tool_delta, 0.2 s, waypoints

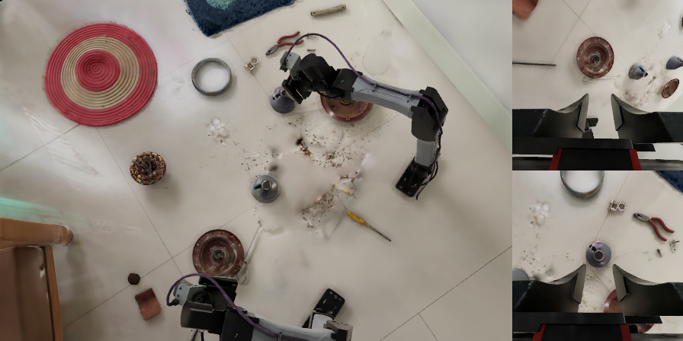R 124 1248 549, -63 69 36, 50 0 87, 55. L -94 1144 -85, -32 85 43, 29 -34 89, 46. Camera 1391, 0 98 21, 100 0 0

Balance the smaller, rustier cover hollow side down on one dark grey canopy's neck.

R497500482501496500499 L508482546474510471499
